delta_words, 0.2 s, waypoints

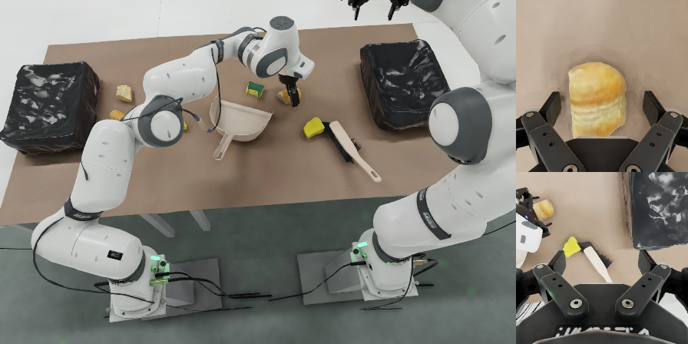R 313 603 735, 5 100 -5, 99 -6 -9, 88. L 127 964 751, 18 98 0, 20 -4 -98, 87. Camera 974, 0 91 41, 100 0 0

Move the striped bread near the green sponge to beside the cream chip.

L left 2 down 1 away 3 tipaway 2 ccw 1 tipleft 1 close 9
